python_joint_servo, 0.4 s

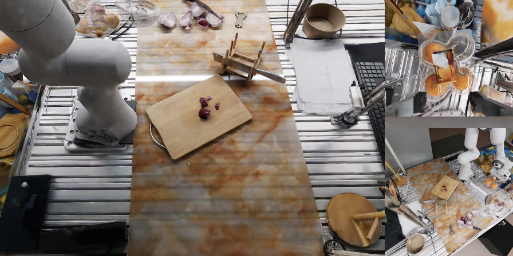R joints 90 -9 43 -159 13 152 -27, 293 244 169, 0 0 -100, 98 21 0, 64. Camera -375 -280 827, 40 1 -92, 0 -100 -1
arm.servo_j([1.564, -0.160, 0.747, -2.780, 0.228, 2.649, -0.463])
arm.gripper.move(0.064)

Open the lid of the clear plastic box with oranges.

arm.servo_j([1.547, -0.095, 0.781, -2.775, 0.155, 2.700, -0.414])
arm.gripper.move(0.066)
